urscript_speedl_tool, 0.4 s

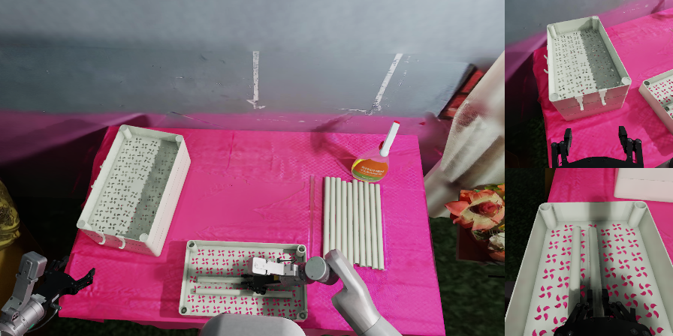R -21 1148 222, -79 61 3, 4 0 100, 14. L -437 951 213, 29 59 75, 92 3 -38, 70. Camera 1177, 0 89 46, 100 0 0

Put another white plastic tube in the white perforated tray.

speedl(in_tool([-0.002, 0.001, 0.002, 0.00, -0.02, 0.00]), a=5) # right
rq_move(149) # right
speedl(in_tool([0.000, 0.000, 0.000, 0.00, 0.00, 0.00]), a=5) # left
rq_move(0) # left
